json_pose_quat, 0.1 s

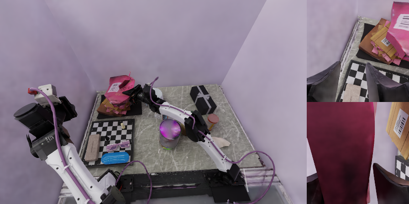R 481 246 213, 59 80 -11, -5 -10 -99, 53. L 269 459 386, 93 27 -25, 28 -96 0, 40. Camera -82 72 826, 63 -1 -78, -5 -100 -3
{"right": {"position": [0.481, 0.246, 0.213], "rotation": [0.633, -0.709, 0.226, -0.212], "gripper": 0.053}, "left": {"position": [0.269, 0.459, 0.386], "rotation": [0.087, -0.783, -0.114, -0.605], "gripper": 0.040}}

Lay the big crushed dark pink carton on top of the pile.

{"right": {"position": [0.482, 0.257, 0.191], "rotation": [0.621, -0.721, 0.235, -0.200], "gripper": 0.043}, "left": {"position": [0.268, 0.459, 0.386], "rotation": [0.087, -0.783, -0.115, -0.605]}}
